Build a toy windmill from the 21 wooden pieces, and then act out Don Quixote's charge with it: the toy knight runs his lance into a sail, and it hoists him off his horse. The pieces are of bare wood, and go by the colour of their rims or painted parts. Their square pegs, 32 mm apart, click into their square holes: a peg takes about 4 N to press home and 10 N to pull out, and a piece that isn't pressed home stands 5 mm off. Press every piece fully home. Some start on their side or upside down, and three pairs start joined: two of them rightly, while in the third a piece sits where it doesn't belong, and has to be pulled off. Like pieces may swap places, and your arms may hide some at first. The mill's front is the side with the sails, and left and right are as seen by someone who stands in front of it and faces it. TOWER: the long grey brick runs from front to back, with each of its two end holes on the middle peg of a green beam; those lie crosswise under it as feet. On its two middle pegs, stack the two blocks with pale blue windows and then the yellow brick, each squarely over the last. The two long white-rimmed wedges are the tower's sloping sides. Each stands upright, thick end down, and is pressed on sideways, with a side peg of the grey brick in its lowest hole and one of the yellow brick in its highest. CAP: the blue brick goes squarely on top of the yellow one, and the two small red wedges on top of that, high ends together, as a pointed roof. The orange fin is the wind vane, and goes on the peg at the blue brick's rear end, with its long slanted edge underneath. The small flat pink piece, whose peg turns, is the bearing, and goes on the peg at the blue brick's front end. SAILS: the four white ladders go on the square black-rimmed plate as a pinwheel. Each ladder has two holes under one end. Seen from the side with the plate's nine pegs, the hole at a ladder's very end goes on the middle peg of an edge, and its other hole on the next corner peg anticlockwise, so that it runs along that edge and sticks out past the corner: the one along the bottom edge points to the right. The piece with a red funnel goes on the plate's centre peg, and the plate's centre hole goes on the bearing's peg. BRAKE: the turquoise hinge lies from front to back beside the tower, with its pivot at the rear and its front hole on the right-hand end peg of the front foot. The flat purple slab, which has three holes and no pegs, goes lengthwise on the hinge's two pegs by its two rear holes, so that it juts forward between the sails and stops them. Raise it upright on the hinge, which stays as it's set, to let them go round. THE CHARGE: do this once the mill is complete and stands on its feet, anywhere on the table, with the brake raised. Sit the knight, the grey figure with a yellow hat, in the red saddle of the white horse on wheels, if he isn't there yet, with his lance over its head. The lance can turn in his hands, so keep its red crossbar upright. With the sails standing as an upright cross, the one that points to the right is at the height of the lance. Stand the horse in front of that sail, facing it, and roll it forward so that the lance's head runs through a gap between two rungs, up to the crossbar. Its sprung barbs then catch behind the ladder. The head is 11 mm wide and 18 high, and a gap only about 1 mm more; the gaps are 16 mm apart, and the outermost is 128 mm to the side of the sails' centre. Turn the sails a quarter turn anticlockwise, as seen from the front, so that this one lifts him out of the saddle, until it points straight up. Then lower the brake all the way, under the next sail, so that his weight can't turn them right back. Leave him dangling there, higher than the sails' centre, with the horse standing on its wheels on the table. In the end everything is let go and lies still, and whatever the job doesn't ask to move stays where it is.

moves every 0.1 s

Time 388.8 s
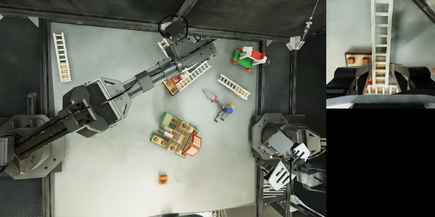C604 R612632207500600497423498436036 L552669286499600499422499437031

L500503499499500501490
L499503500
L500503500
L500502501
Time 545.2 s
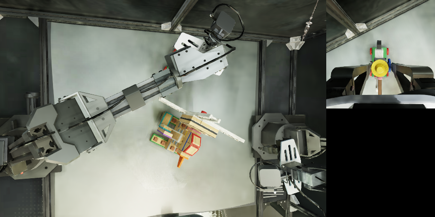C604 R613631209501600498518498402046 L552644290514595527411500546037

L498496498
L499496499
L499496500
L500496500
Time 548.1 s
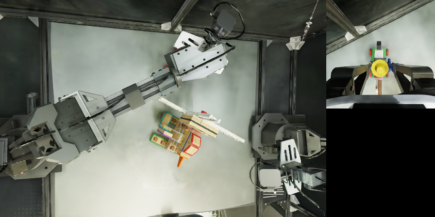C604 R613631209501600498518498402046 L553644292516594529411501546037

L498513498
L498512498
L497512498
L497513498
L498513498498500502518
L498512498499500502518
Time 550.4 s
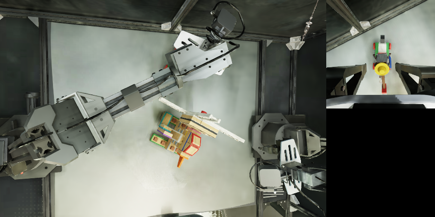C604 R613631209501600498518498402046 L550638289512596526411498545053

L505428483505504493500
L505421477505505492500
L502420465504507491500
L499422455503509491500
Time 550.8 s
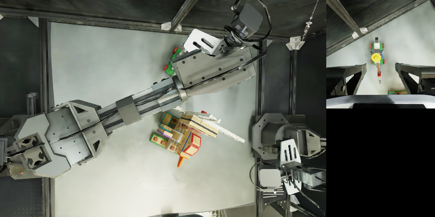C604 R613631209501600498518498402046 L550617282519594529414502550053

L494431443502512493500
L491439435500513494500
L486452427499515496500
L482464424497516499500
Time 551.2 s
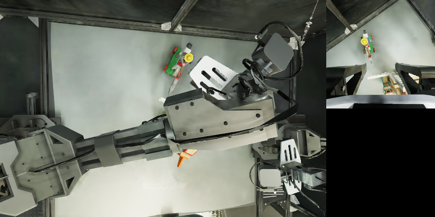C604 R613631209501600498518498402046 L548600263526593526421505561053

L476476423497516501500
L472484424496516502500
L466493426496517503500
L463499428496517503500
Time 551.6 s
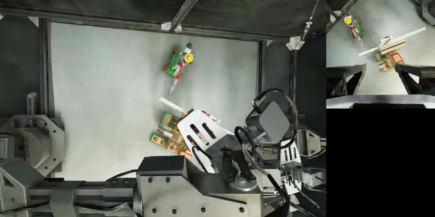C604 R613631209501600498518498402046 L539595237527595516435506575053

L457507432496516504500
L454513435496516505500
L450520442496515506500
L447524446496515507500
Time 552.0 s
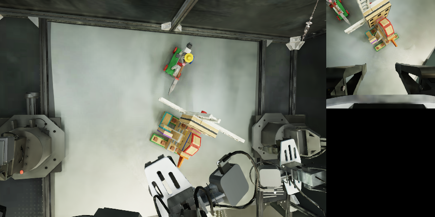C604 R613631209501600498518498402046 L520600212522597506453506588053

L443529453497514507500
L441532457497514507500
L439536464497514507500
L438539469498514508500
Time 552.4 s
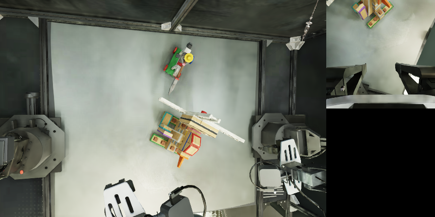C604 R613631209501600498518498402046 L499611198514599499469505595053

L436541475499513508500
L435543480499513508500
L442541487499512507500
L449537491499510506500
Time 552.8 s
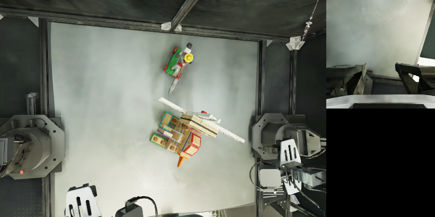C604 R613631209501600498518498402046 L477625193506600496484505599053

L463529494500507505500
L473522497500505504500
L486513498501503503500
L495507498
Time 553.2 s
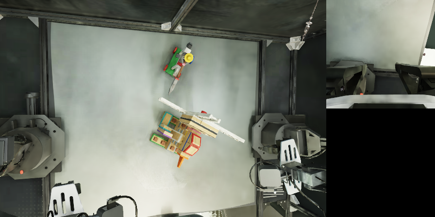C604 R613631209501600498518498402046 L469631192503600495490505599053

L499505498
L500504498
L500504498
L500504498
L501503498
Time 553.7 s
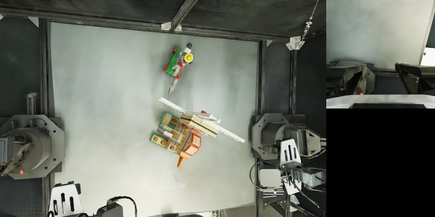C604 R613631209501600498518498402046 L468631192502600495491505599053

L500502499
hold
hold
hold
R495494499
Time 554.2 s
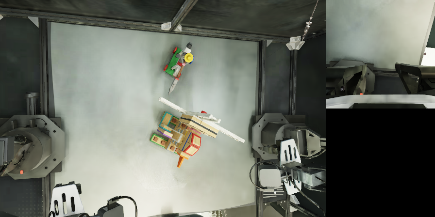C604 R613630209500600498518498402046 L468632191501600496490504599053

R491488498500500502500
R481473497499500504500
R474462497499500505500
R466449498500499506500
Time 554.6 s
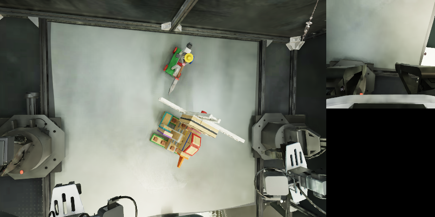C604 R607623208496600497518498402046 L468632191501600496490504599053

R462440498500498508500
R459436502501496509508
R459435504502494509508
R459438511504493508500
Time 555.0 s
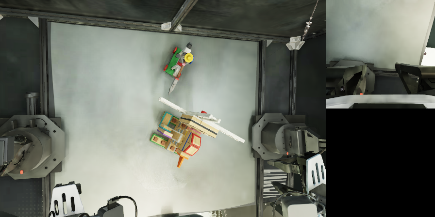C604 R592598208485599498525502403053 L468632191501600496490504599053

R459440516505493507500
R458447525508490506500
R457453531510488505500
R457467541512486502500
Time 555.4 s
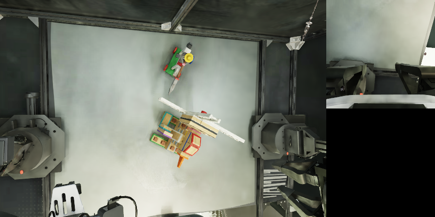C604 R576580216478597505539513409053 L468632191501600496490504599053

R458478549514485500500
R462495558515484496500
R465507563516483493500
R471519566515483489500
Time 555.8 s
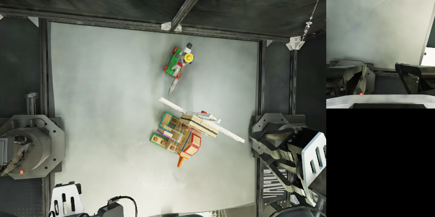C604 R561580235481597518561526425053 L468632191501600496490504599053

R475527566513483487500
R482534564511484485500
R487538563509486484500
R492542561507487484500
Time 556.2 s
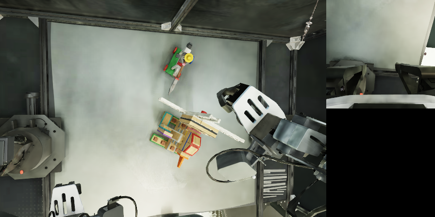C604 R553594257495596528580520444053 L468632191501600496490504599053

R496546558505487484500
R502552552503489485500
R506558547501491485500
R510555536499493487500
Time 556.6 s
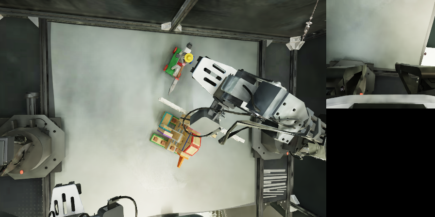C604 R552613274509595531590506457053 L468632191501600496490504599053

R512551526498495489500
R512537516498497493500
R511526509498499496500
R509511504
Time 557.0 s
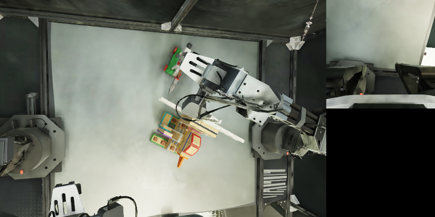C604 R555628280516594529592497460053 L468632191501600496490504599053

R507501502
R505496501
R505494500
R505494500
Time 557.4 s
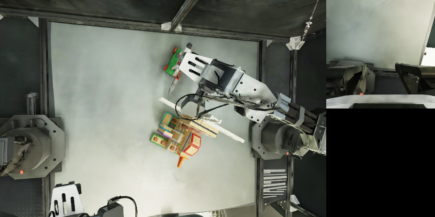C604 R555629280517594529592496460053 L468632191501600496490504599053

R505494501
R504493501
R503492500
R502494500
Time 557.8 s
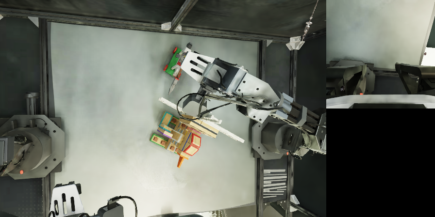C604 R556628280516594529591497460053 L468632191501600496490504599053

R501497500
hold
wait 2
R496501503
R492504506
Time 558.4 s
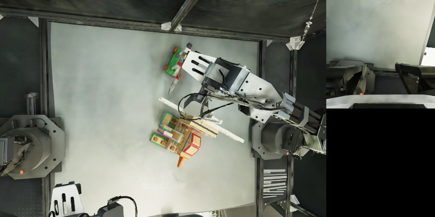C604 R556627280516594529592497460053 L468632191501600496490504599053

R488511511
R485520515
R486526517
R488528517
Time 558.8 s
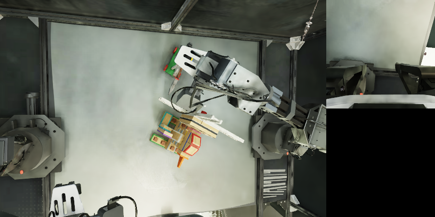C604 R552632285516594529592497460053 L468632191501600496490504599053

R493527514
R496527511
R499526507
R501528506
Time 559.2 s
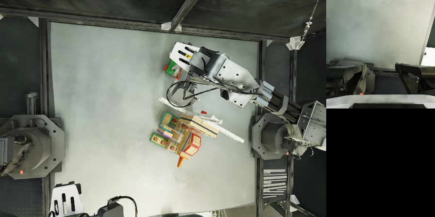C604 R551637288515594530592498460053 L468632191501600496490504599053

R502525505
R502522504
R501517503
R501514502
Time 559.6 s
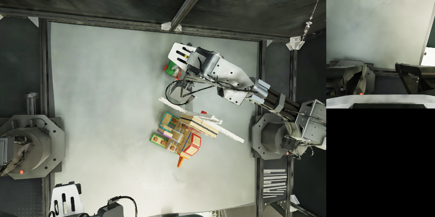C604 R552643289515594529592497461053 L468632191501600496490504599053

R500510501
R499508500
R499507500
R499507500
R499507500
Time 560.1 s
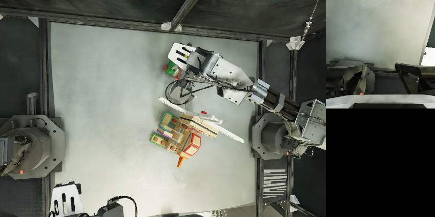C604 R552644290515594529592498461053 L468632191501600496490504599053

R500507500
R500507500
R500505500
R500503500
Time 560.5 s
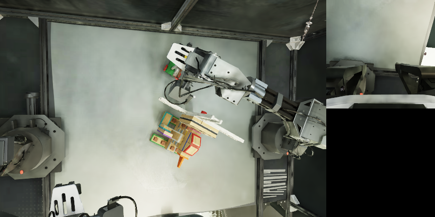C604 R552645290516594529592497460053 L468632191501600496490504599053

hold
hold
hold
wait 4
R500500500500500500460
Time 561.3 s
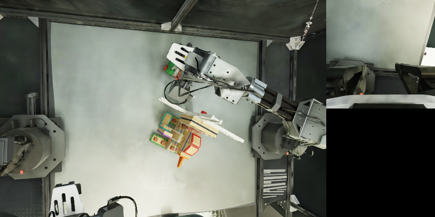C604 R552646290516594529592497460047 L468632191501600496490504599053

R500500500500500500460
R500499500500500500460
R500500500500500500464
R499499500501500500464
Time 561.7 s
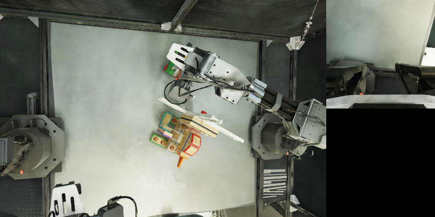C604 R552646290516594529592497460037 L468632191501600496490504599053

R500500500500500500464
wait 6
R500499500
R500497500
R499496500
R499494499499500501490
R499495500497501502490
R499495499494502504490
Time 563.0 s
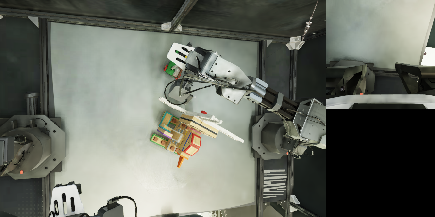C604 R552644289515595526591497459037 L468632191501600496490504599053

R499496499492503505490
R499497499490503506490
R499496498489503507490
R499496498489503507490
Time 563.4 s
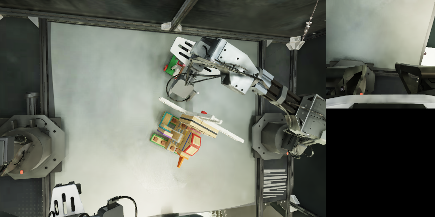C604 R552644288510598514589498455037 L468632191501600496490504599053

R498496498490503506490
R498496499493502505490
R498498498495501504490
R499498498497500502490
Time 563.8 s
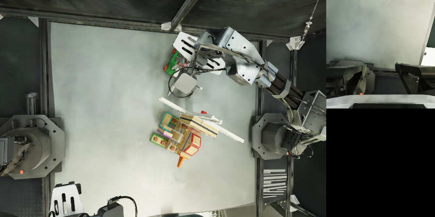C604 R552643288505600506588498453037 L468632191501600496490504599053

R499497499
R499497499
R499498500
hold
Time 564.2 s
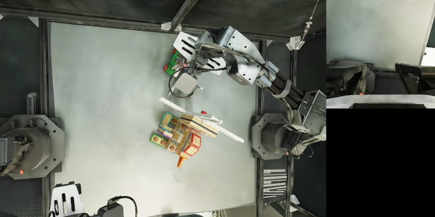C604 R551643288505600505588498453037 L468632191501600496490504599053

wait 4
R500501500
R500502500
R500504501
R500506501
R502509502
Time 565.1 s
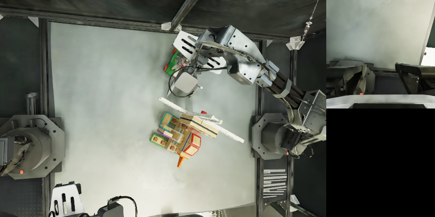C604 R551643288503600506588500453037 L468632191501600496490504599053

R503511502500499499490
R504511502
R504509503
R504507504
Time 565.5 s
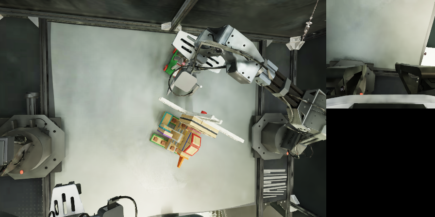C604 R551645289503600506589500454037 L468632191501600496490504599053

R504507503
R504508501
R503508501
R503507500
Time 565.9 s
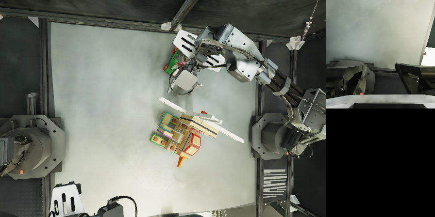C604 R552645290503600506589500454037 L468632191501600496490504599053

R503507500
R502507499
R502504499
R502504499
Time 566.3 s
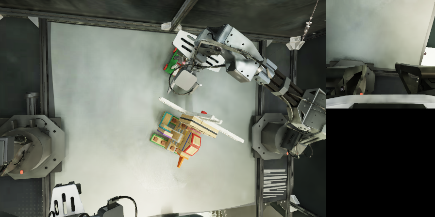C604 R552646290503600506589500454037 L468632191501600496490504599053

R502504499
R501502500
hold
R501502500
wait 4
R500502499499500500518
R501501499499500500518
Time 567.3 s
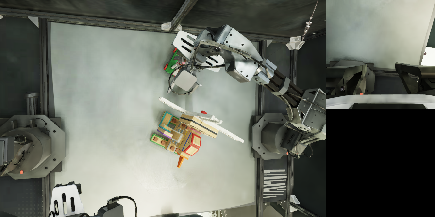C604 R552647290504600506589499454045 L468632191501600496490504599053

R501501500500500500515
hold
hold
hold
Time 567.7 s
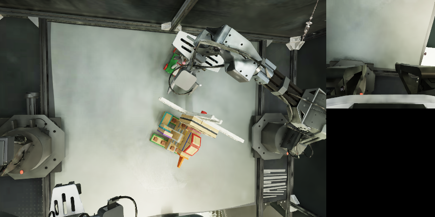C604 R552648290504600506589499454053 L468632191501600496490504599053

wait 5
R500495499
R499492499
R499485499
R497475500
R497469498
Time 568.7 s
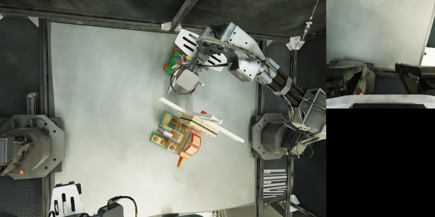C604 R553643290504600505589499454053 L468632191501600496490504599053

R497465496500501501500
R501463485500509501500
R505462476500516502500
R514458463501528503492
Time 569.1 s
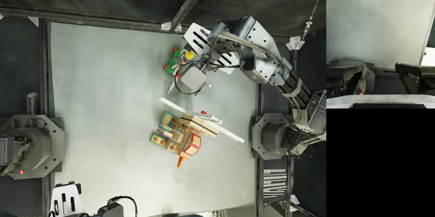C604 R555631287505600505580499440052 L468632191501600496490504599053

R522454453501537504492
R533463455501547504495
R540473462500553504500
R541488479500557503500
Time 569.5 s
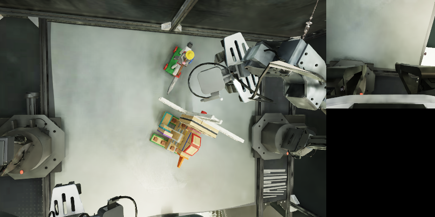C604 R567618273503600504530503405046 L468632191501600496490504599053

R539498493499559502500
R532510511499560500500
R527514524499561500500
R515521534499562500500
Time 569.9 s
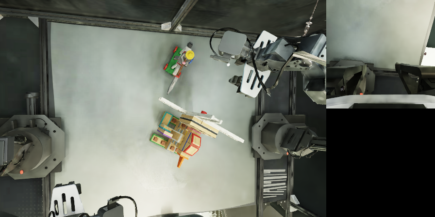C604 R578620277503600501455502411046 L468632191501600496490504599053

R506524539499562500500
R493532542499561499500
R483535544500561499500
R468538539501560501500
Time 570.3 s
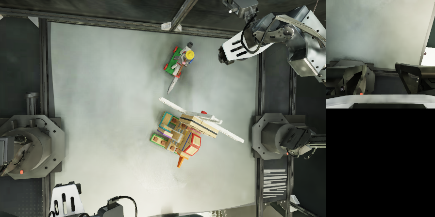C604 R576630290503600498405503470046 L468632191501600496490504599053

R459539535501560501500
R454539524501553502500
R453536515501547502500
R461527507502533501500
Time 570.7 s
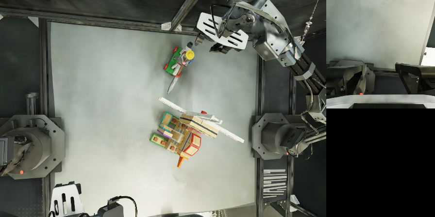C604 R563643299500600497407501537046 L468632191501600496490504599053

R467519499502521501500
R479511497501510501500
R489506498501503500500
R494503500
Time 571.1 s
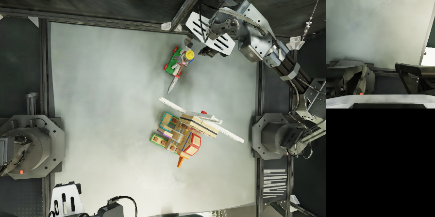C604 R557646298499600498413500548046 L468632191501600496490504599053

R496502500
R496502500
R496501500
R496502499
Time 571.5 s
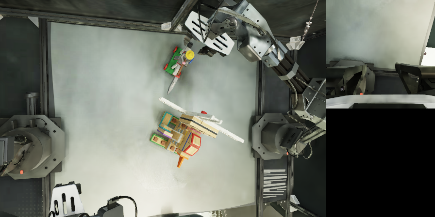C604 R557646299499600498413500549046 L468632191501600496490504599053

R497501498
R498501499
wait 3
R501501501
R501504501
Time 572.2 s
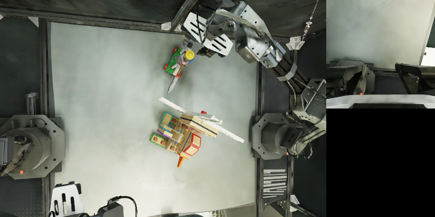C604 R556647298499600499412500548046 L468632191501600496490504599053

R501510500
R503515501
R503519500499501499500
R504522501
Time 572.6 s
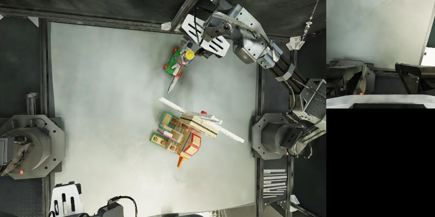C604 R555651299499600499413499548046 L468632191501600496490504599053

R503522500
R504521500
R504518500
R504515500
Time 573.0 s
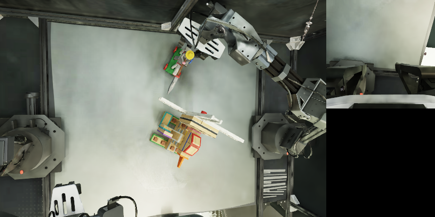C604 R555656299499600499413499549046 L468632191501600496490504599053

R504513500
R504510500
R504506500
R504505500
